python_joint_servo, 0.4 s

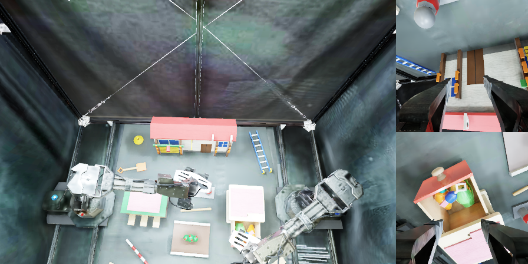R joints 36 -3 16 -11 85 -24, -144 -198 172, 25 0 -97, 44 89 11, 45. L joints 0 16 -1 36 62 96, 115 -18 155, 52 -24 -82, 36 93 -4, 42. Camera -216 4 1238, 43 -1 -90, 2 -100 2
right.servo_j([0.625, -0.048, 0.272, -0.200, 1.484, -0.422])
right.gripper.move(0.045)
left.servo_j([-0.001, 0.286, -0.009, 0.622, 1.083, 1.668])
left.gripper.move(0.042)

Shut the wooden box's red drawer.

right.servo_j([0.826, 0.191, 0.242, -0.260, 1.448, -0.554])
left.servo_j([0.100, 0.099, 0.291, 0.759, 1.118, 1.452])
left.gripper.move(0.043)
